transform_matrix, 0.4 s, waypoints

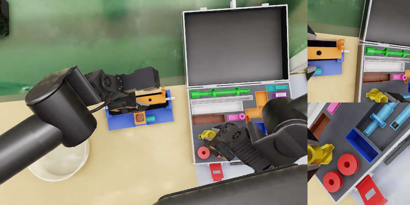R 182 -121 92, 20 15 -97, -59 81 0, 28. L 328 53 141, -5 -48 -87, -100 8 1, 41. Camera 190 50 904, 15 -3 -99, -22 -98 0
right matrix: -0.780 -0.592 0.201 0.182 -0.573 0.806 0.151 -0.121 -0.251 0.003 -0.968 0.092; gripper: 0.028
left matrix: -0.060 -0.997 -0.049 0.328 -0.872 0.076 -0.484 0.053 0.486 0.013 -0.874 0.141; gripper: 0.041

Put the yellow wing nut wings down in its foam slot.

right matrix: -0.782 -0.591 0.200 0.181 -0.570 0.807 0.155 -0.121 -0.253 0.007 -0.967 0.091; gripper: 0.000
left matrix: -0.051 -0.997 -0.056 0.328 -0.873 0.071 -0.482 0.053 0.485 0.024 -0.874 0.141
